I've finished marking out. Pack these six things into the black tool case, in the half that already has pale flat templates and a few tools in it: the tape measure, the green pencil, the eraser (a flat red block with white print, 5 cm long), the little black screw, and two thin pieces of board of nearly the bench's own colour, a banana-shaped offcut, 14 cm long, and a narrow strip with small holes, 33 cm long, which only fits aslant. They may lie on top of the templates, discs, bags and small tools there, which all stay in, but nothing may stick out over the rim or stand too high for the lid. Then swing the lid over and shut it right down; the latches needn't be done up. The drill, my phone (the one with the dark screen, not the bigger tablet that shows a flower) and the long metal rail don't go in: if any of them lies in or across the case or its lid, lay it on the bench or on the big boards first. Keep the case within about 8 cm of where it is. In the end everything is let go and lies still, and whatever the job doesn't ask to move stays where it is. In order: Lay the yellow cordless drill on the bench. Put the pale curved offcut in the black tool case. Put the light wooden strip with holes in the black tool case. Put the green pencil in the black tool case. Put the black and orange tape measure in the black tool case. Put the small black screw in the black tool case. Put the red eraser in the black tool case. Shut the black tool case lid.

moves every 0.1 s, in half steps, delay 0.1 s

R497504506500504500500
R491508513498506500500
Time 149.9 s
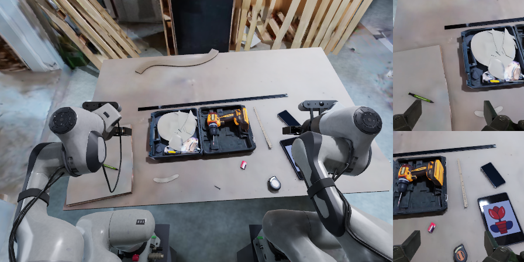C556 R599684368498587549600501502088e582637217 L419683368500588547600501499087e436638217

R477522536496518502500
R461536560492528505500
R442556589489542507500
R428574613485550511500
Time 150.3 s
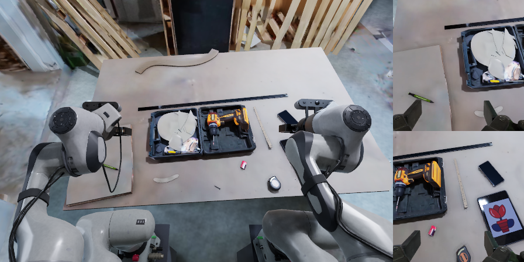C556 R595687373503588548600502490088e580632223 L419683368500588547600501499087e436638217

R419582630483556514500
R418584640481560514500
R417582648479562516500
R415580650479562518500
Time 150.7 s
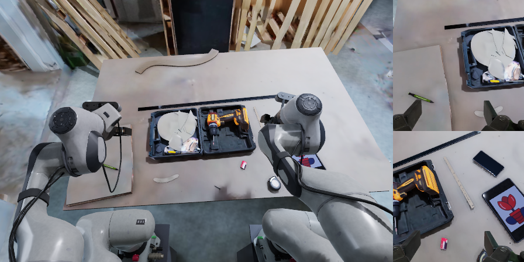C556 R583700389513591539592504461088e575619245 L419683368500588547600501499087e436638217

R413580652481562518500
R415578654483562518500
R417578652483562516500
R415578650483562516500
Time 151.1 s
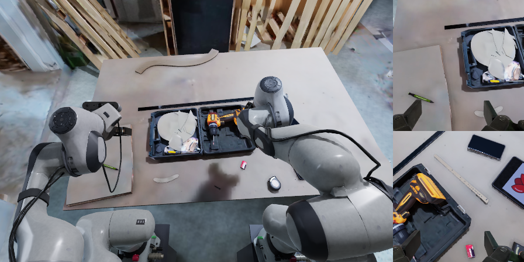C556 R570713408517595528575506434088e574611277 L419683368500588547600501499087e436638217

R415578648481562516500
R413580648481562518500
R415586648479566518500
R414592644479570518500
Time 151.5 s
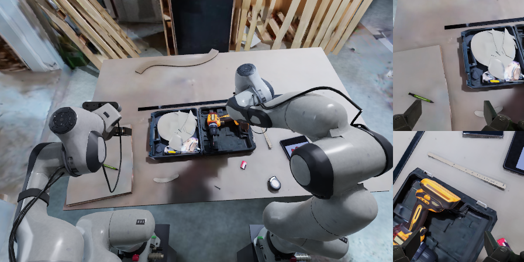C556 R560723424518597516554504416088e582614305 L419683368500588547600501499087e436638217

R421596629481564514500
R430596615483554510500
R448588591488534505500
R464574571494520501500
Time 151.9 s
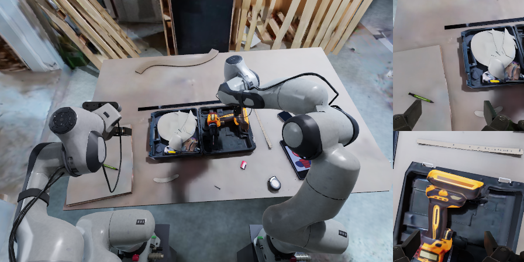C556 R547740442511599501524498403088e586631334 L419683368500588547600501499087e436638217

R480554548498510498500
R491540531500506496500
R498524518502504496500
R501518514501504494500
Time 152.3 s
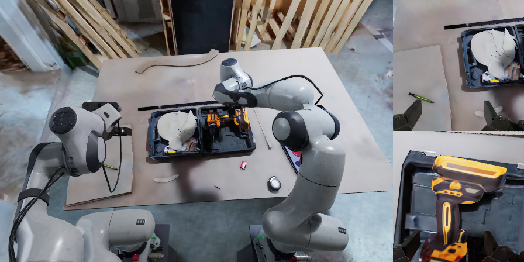C556 R545749447510599499521497402088e585640343 L419683368500588547600501499087e436638217

R501510512504502496500
R499506514504502496500
R497502514
R497500512
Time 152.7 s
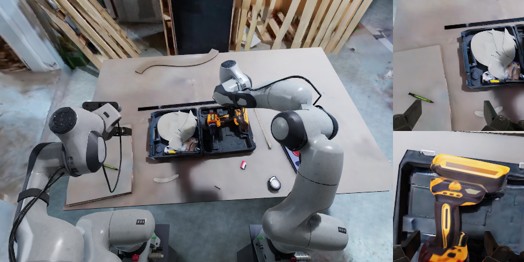C556 R545751446511599498521496402088e584641344 L419683368500588547600501499087e436638217

R497500512
R497498514
R499498514
R499498514
R499498514
R497498514
R497498514
R497498510
R499500510
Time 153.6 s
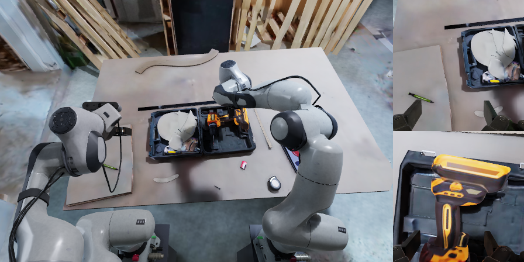C556 R545751447512599499520497402088e584641344 L419683368500588547600501499087e436638217

R499500508
R499500510
R499500508
R499500508
R499500508
R499500508
R499500508
R499500508
R499500506
R498500504
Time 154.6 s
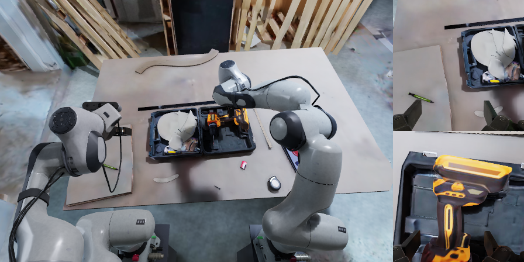C556 R545751448512599500520497402088e584642344 L419683368500588547600501499087e436638217

hold
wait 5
R502506500
R502512500
R502524502
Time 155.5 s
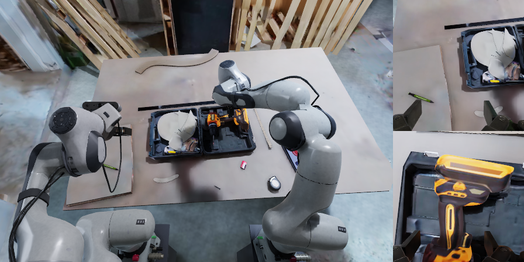C556 R545751448513599500520497402088e583642345 L419683368500588547600501499087e436638217

R500536504500498500500
R499542506
R499546506500496502500
R499546506
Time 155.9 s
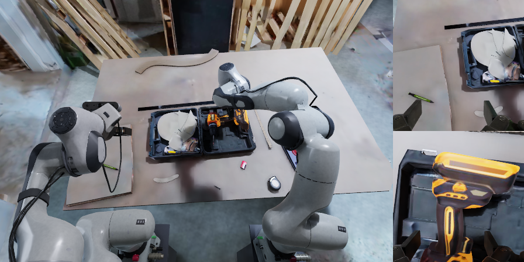C556 R545757448513599500520497402088e583644346 L419683368500588547600501499087e436638217

R501544508500496502500
R501540508500494500500
R499536508500494500500
R499530506
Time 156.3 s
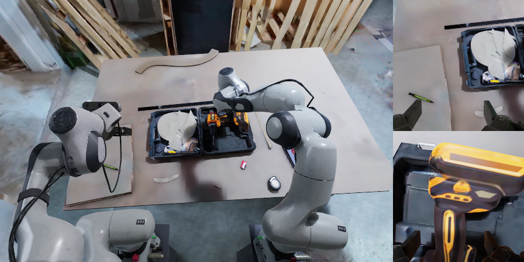C556 R545764449513599500521497402088e583647348 L419683368500588547600501499087e436638217

R499524506
R501516506
R501510506
R500504504
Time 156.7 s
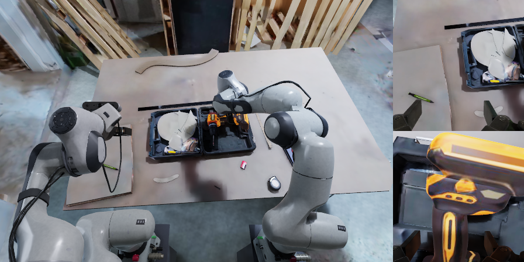C556 R545767449513599500522497402088e582649349 L419683368500588547600501499087e436638217

R498502504
hold
hold
R500500502502496502460
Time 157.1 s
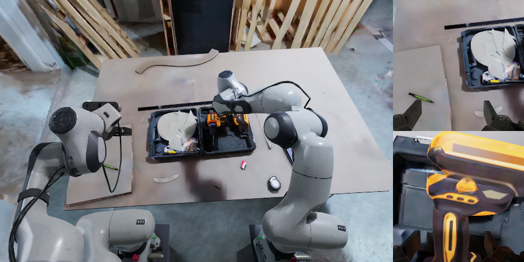C556 R545767450513599500522497402088e582650350 L419683368500588547600501499087e436638217

R500500502502496502460
R502500500500496502460
R502500498500496500460
R503502494498496500460
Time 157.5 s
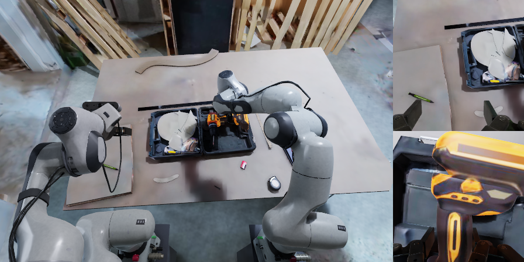C556 R545767451513599501522498402055e582650350 L419683368500588547600501499087e436638217

R503502494498496500460
R503502494498496500460
R503502494
R503502494
R503502494
R503502494
R503502494
R503502494
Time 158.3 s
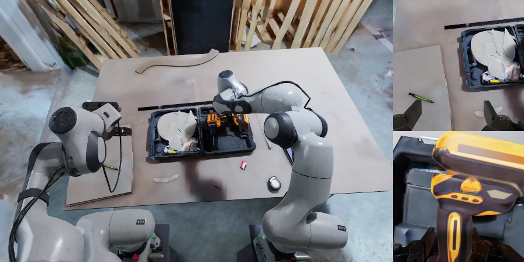C556 R545767451513599501522498403055e582650350 L419683368500588547600501499087e436638217

R503502494
R503502494
R503502494
R503502494
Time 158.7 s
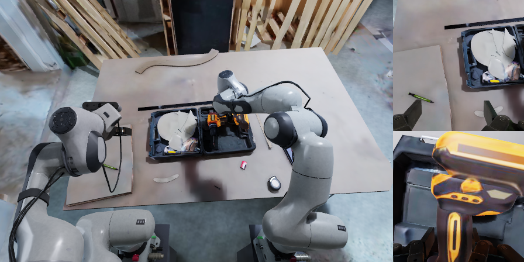C556 R545767451513599501524498403055e582650350 L419683368500588547600501499087e436638217

R503502494
R503502494
R501492494 L502506500500496498500
R501484494 L506512497498492498500
R507456493 L516536495495476494500
R511426491 L527558492493464491500
R535400489498500500490 L541586488489446487492
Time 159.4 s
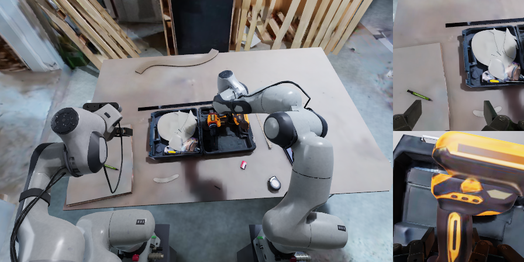C556 R545767450513599501526497403055e583649349 L421687367498589545600498507087e438638218

R557374487500500502490 L547606488489434485492
R587368484502496502490 L549620488486424483489
R609368478502492504490 L549626488486420483500
R620388469502490504490 L549628488484418481492
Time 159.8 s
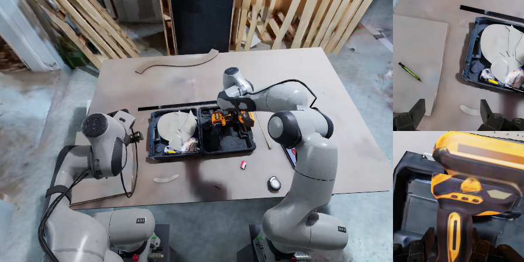C556 R556761450512599499531496405055e587645347 L429703364492593536591492541076e444636220

R621410465502490504490 L551626490484418481495
R615426466504490504490 L553626491484418479491
R610436468505490506490 L555628491484418479495
R606438473506490505490 L555628491484418479491
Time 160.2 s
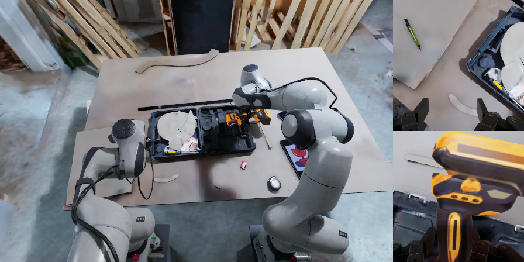C556 R577758446511599498539494408055e595639341 L437722361488596524565489575067e450629229

R606434477506490505490 L557630491484418477500
R609430480506490503490 L557628491484418477492
R611428482506490503490 L555626491482418477500
R613428484508490503490 L554620493482418475492
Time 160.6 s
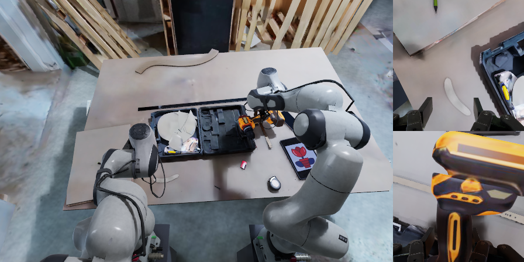C556 R595760442509600497548494412055e602637338 L445740358490599512528491596058e453620245

R613428486508490503490 L554614495482418475495
R613430486508492501490 L552610499486432477494e491454673
R613430486508492501490 L550610502488444481500e478464681
R611430488508492501490 L544604502491464487500
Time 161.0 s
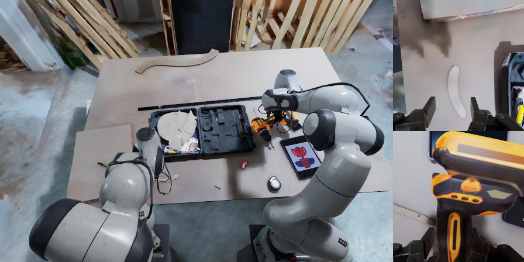C556 R614760439507600497555494417055e609636335 L450757356496600503492497600052e453613267

R611430488508490503490 L540596502495478488500
R612428490508490501490 L534580503497488490500
R614430494508490501490 L524566504497494494500
R614430498508492501490 L518550504
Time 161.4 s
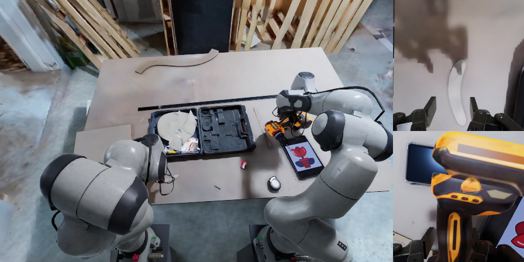C556 R633761435505600497563495422055e615636332 L453769355498600500483499599052e447611287

R615430502508492501490 L515540507
R617430508508492503490 L513526507
R617434512508490503490 L511518507
R618438514508490503490 L510510505
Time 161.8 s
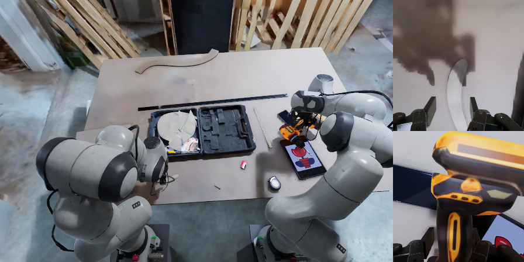C556 R651760430504600498569495428055e620637329 L454774356499600499483501598052e440612298

R620444516506492503490 L508504503
R620446516506492503490 L506500503
R622446517506492505490 L502500504
R622444519506492505490 L502500504
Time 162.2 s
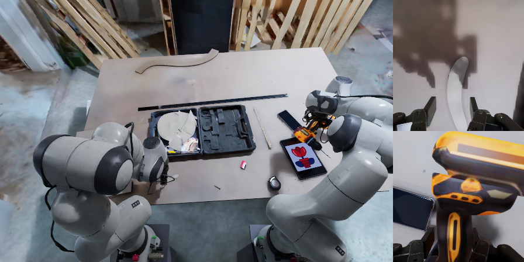C556 R670761427503600498576496435055e627641328 L455775356500600499482501598052e438612300

R624442519506492503490 L502500504
R626444519506490503490 L502500504
R626448521506490503490 L502500504
R616464522506490505490 L502500504
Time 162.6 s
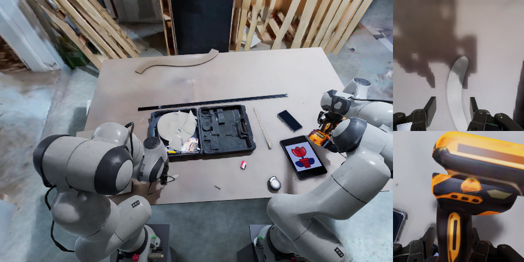C556 R688762424502600497581497442055e634648329 L455775356500600499482501598052e438612300

R611480524506492505490 L502500504
R585494529508498503490 L502500504
R563504533508502503490
R537498535508506501490
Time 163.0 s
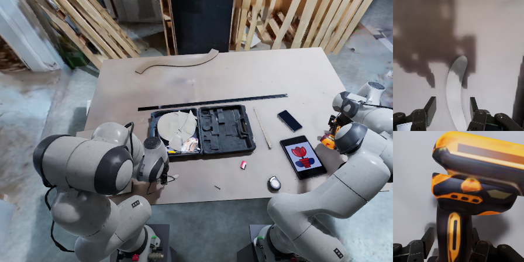C556 R702769422500600496585498447055e639658330 L455775356500600500482500598052e438612300

R521488536508508501490
R513470537508508499490
R513458537510508497490
R511454535510506497490
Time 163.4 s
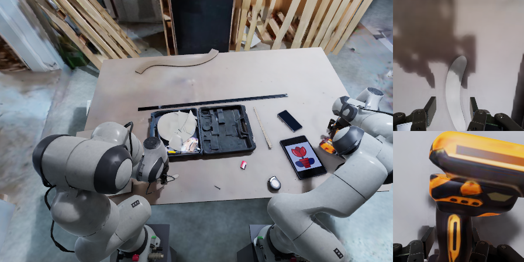C556 R704776422499600496585499447054e641664332 L455775356500600500482500598052e437612301

R509454533508506497490
R509454531508506497490
R509454531508506497490
R509454531508506497490
R509454531508506497490
R509454531508506497490
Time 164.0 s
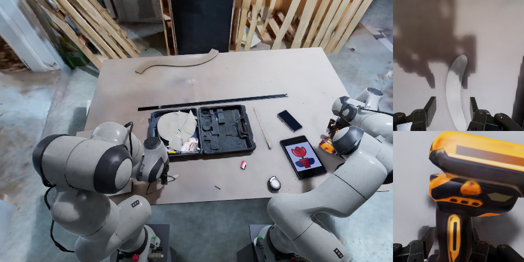C556 R704776423499600497585499447054e641664332 L455775356500600500482500598052e437612301

R509454529508506497490
R510458521506506497490
R507470509502506498490
R504480500
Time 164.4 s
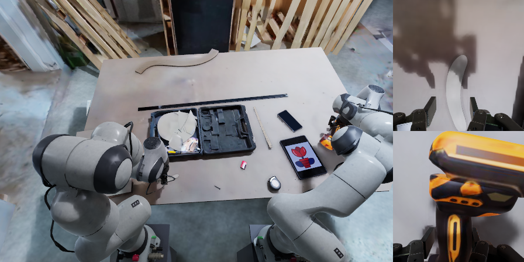C556 R705772427500600500585500447054e641664333 L455775356500600500482500598052e437612301

R501484494
R499486494
R499486494
R500492496
R500498496
R500500496
R500506496
R498508498
